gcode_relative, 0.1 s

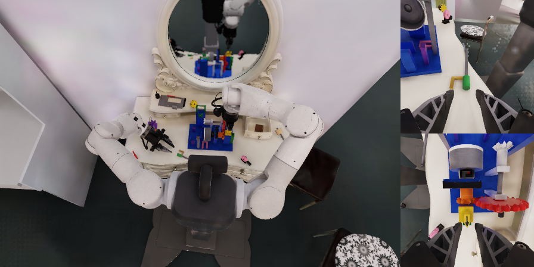R 407 -110 197, -1 -1 -100, 100 -2 -1, 21. L 328 199 45, -32 -78 -54, -94 30 14, 32. Camera -199 12 1242, 47 2 -88, 6 -100 1

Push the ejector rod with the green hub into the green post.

T1 G91 G1 X0.0 Y0.0 Z0.0 A0.0 B0.0 C0.0 S21.8
T2 G91 G1 X-1.5 Y-4.4 Z-4.4 A-0.1 B-0.1 C0.2 S28.1
